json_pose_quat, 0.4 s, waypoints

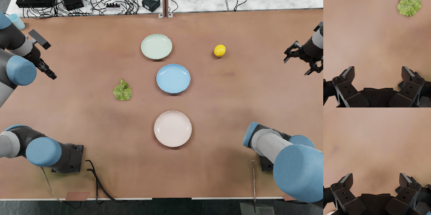R 326 -531 326, -1 -1 -100, -68 -73 1, 85. L 330 525 323, 2 0 -100, -67 -75 -1, 85. Camera -133 9 1024, 38 3 -93, 0 -100 -3
{"right": {"position": [0.326, -0.531, 0.326], "rotation": [0.008, 0.931, -0.366, -0.001], "gripper": 0.085}, "left": {"position": [0.330, 0.525, 0.323], "rotation": [0.002, -0.934, 0.356, -0.008], "gripper": 0.085}}

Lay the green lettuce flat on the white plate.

{"left": {"position": [0.346, 0.486, 0.301], "rotation": [0.002, -0.949, 0.314, -0.008], "gripper": 0.075}}
